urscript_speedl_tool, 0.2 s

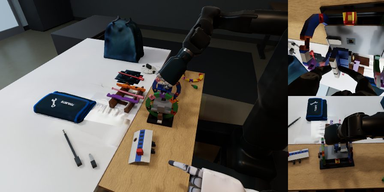R 90 425 595, -36 81 46, -41 30 -86, 10, tips 10 95 175, 10 127 185, -6 89 119, -24 94 123, -44 99 121. L 100 421 222, -61 49 62, -70 -69 -15, 78, tips -14 82 177, -13 179 178, 3 103 116, 23 104 115, 41 111 118. Camera 570, 0 63 77, 100 0 0

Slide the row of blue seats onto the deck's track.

speedl(in_tool([0.018, 0.012, 0.017, -0.07, 0.01, 0.00]), a=5) # right
rq_move(255) # right
set_thumb([0.000, 0.000, 0.000]) # right
set_index([0.000, 0.000, 0.000]) # right
set_middle([0.000, 0.000, 0.000]) # right
set_ring([0.000, 0.000, 0.000]) # right
set_little([0.000, 0.000, 0.000]) # right
speedl(in_tool([0.000, 0.000, 0.000, 0.00, 0.00, 0.00]), a=5) # left
rq_move(17) # left
set_thumb([0.000, 0.000, 0.000]) # left
set_index([0.000, 0.000, 0.000]) # left
set_middle([0.000, 0.000, 0.000]) # left
set_ring([0.000, 0.000, 0.000]) # left
set_little([0.000, 0.000, 0.000]) # left
